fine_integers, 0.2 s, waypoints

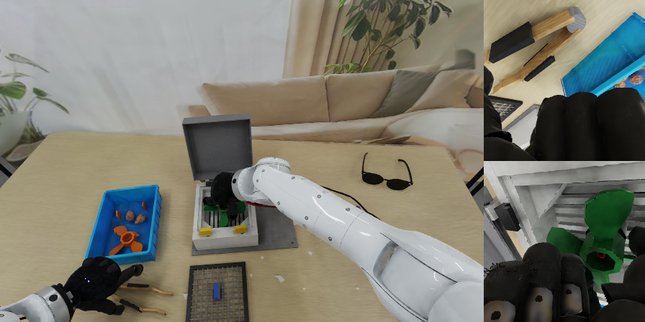R 514 66 61, -9 7 -99, -66 -75 0, 50, tips -30 -98 224, -21 -171 201, -1 -115 125, 6 -114 112, 16 -123 108. L 280 298 71, -4 -30 -95, 97 -22 3, 62, tips -29 106 210, -10 182 202, 0 121 121, 2 119 99, 18 123 95. Camera 87 -23 721, 68 5 -74, 1 -100 -5
51368,6643,6112,-28990,11036,1641,5045,-3014,-9783,22360,-2086,-17082,20124,-130,-11516,12479,615,-11420,11165,1551,-12321,10850,27975,29810,7076,22806,18142,-3254,6216,-2895,10621,21012,-1001,18208,20152,-24,12139,12073,193,11862,9889,1845,12256,9538

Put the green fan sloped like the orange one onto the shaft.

51380,5643,11112,-29014,11045,1646,5430,-2944,-9832,22361,-2036,-17018,20104,-130,-11516,12479,606,-11423,11154,1550,-12322,10848,27979,29819,7075,22744,18254,-3293,6485,-2777,10700,21022,-925,18101,20129,-16,12137,12084,192,11863,9887,1847,12254,9541
